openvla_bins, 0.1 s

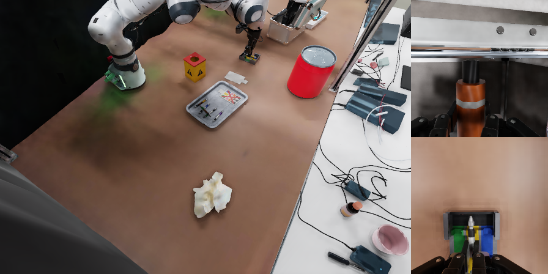R 271 -507 1349, -1 56 83, 52 -71 48, 8. L 522 -715 1460, -15 68 72, -67 46 -58, 37. Camera 868, 0 -56 -83

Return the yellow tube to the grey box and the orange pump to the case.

128 129 130 128 128 128 0 128 131 132 128 128 128 0
